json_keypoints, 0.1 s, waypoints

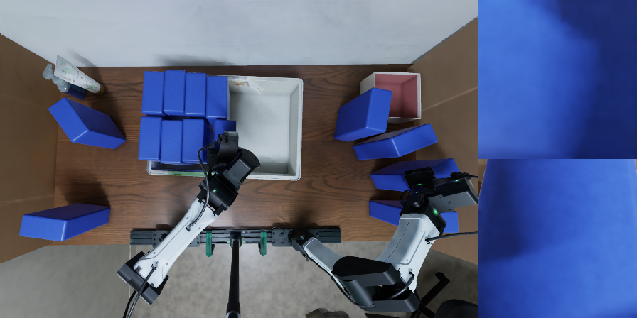R 253 -653 204, 30 -69 -65, -92 -40 0, 68. L 366 36 211, 65 13 -75, -1 -98 -18, 68. Camera 289 -12 867, 6 0 -100, -1 -100 0
{"right": {"points": [217.0, -569.5, 282.9, 293.1, -635.5, 204.3, 212.8, -670.3, 204.5]}, "left": {"points": [288.2, 20.1, 301.5, 365.6, -7.6, 203.8, 366.4, 78.6, 219.2]}}

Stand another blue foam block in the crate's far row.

{"right": {"points": [216.7, -566.4, 310.1, 287.0, -633.2, 230.0, 217.8, -663.7, 230.4]}, "left": {"points": [288.5, 19.9, 293.4, 363.8, -0.7, 194.7, 365.0, 73.2, 209.0]}}
